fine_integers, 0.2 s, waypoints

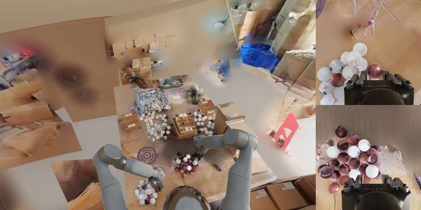R 475 -258 87, -1 0 -100, 16 -99 0, 45. L 302 76 36, 0 0 -100, -54 -84 0, 36. Camera -51 68 1310, 70 -4 -71, -8 -100 -2
47458,-25836,8739,31290,2459,-109,4507,30231,7618,3581,30137,-8851,75,3603

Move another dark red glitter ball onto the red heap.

47480,-25894,8727,31291,2456,-114,4562,30689,7079,5581,30201,-8724,169,2524
